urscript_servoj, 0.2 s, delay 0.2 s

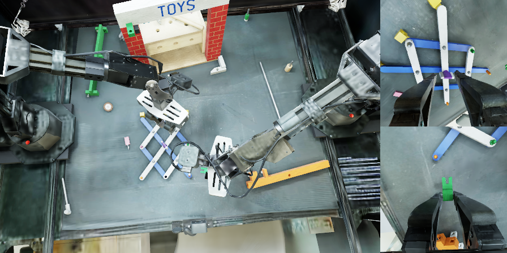R joints 26 19 10 -13 50 48, -172 -46 57, 7 25 -97, 97 -25 0, 15. L joints 2 13 16 -15 57 -40, -39 72 73, -22 -9 -97, -63 -75 22, 26. Camera -290 14 818, 32 -2 -95, -8 -100 -1
servoj([0.4497, 0.3283, 0.1684, -0.2219, 0.8736, 0.8428]) # right
rq_move(191) # right
servoj([0.0405, 0.2204, 0.2816, -0.2687, 0.9906, -0.6944]) # left
rq_move(144) # left

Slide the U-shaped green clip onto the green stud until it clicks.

servoj([0.4189, 0.3574, 0.0884, -0.3243, 0.9800, 1.1751]) # right
rq_move(255) # right
servoj([0.0938, 0.2207, 0.3215, -0.3167, 0.9514, -0.9534]) # left
rq_move(139) # left
